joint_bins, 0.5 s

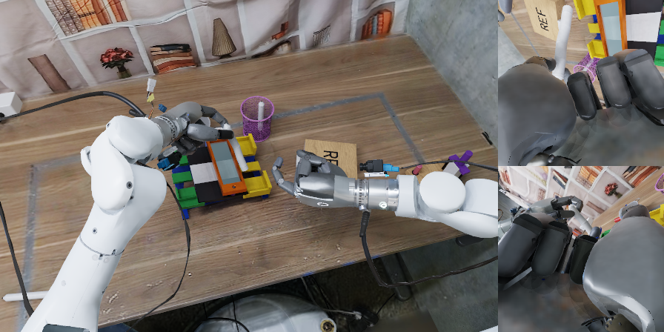R joints -73 -88 -15 -131 -130 -16 -11, 464 -118 227, 99 15 -7, 15 -99 -4, 34, tips -36 -147 228, -31 -188 228, -10 -145 131, 11 -149 125, 27 -153 115. L joints 27 28 30 -126 28 66 -57, 537 -9 257, -14 -77 -62, 88 18 -43, 13, tips -24 154 231, -25 175 231, -4 146 139, 19 148 135, 33 153 123. Camera 48 86 875, 53 -15 -83, -27 -96 0

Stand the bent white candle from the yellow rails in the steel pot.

106 133 153 128 131 132 125 98 128 128 128 128 128 128 128 128 128 128 128 128 128 128 128 128 128 128 128 128 128 128 0 128 128 128 128 128 128 128 128 128 128 128 128 128 128 128
